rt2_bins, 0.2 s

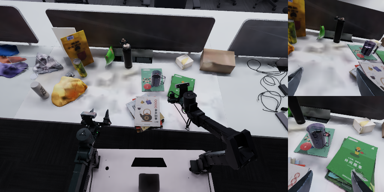R 394 -169 167, 89 18 -42, 22 -97 5, 64. L 242 281 168, 99 -12 -4, -11 -98 18, 88. Camera -166 26 978, 54 1 -84, 3 -100 1

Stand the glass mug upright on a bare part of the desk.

0 145 144 127 126 140 134 86 128 128 128 128 128 128 0
